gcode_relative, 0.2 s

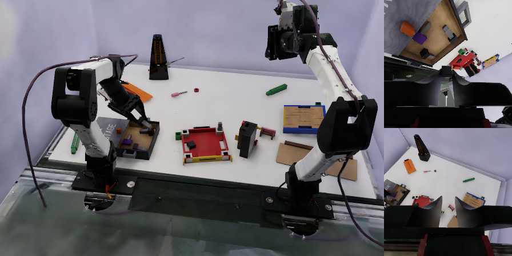R 329 -191 346, 84 39 -37, 43 -90 1, 34. L 208 233 115, 22 -31 -92, 77 -53 36, 26. Camera -714 -79 863, 77 11 -63, 14 -99 0

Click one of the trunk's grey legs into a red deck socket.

T1 G91 G1 X0.0 Y0.0 Z0.0 A0.0 B0.0 C0.0 S34.7
T2 G91 G1 X4.7 Y-11.7 Z5.6 A-0.9 B-4.8 C-5.9 S10.1
